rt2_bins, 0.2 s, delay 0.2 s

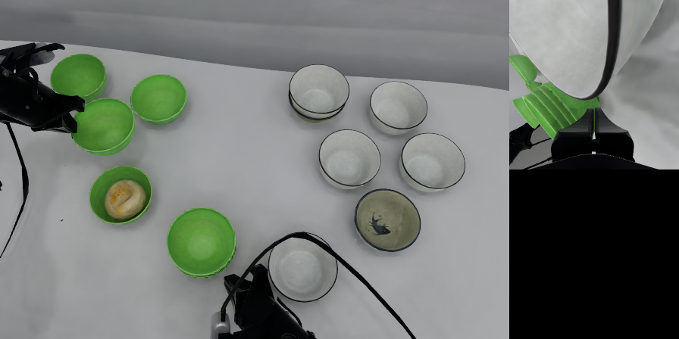R 265 38 46, 56 60 -57, -70 -2 -71, 0. L 488 353 124, 19 -20 -96, -14 96 -23, 3. Camera 163 -7 751, 40 4 -91, 11 -99 0

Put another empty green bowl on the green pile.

0 128 128 128 128 128 128 255 122 114 135 129 129 124 255
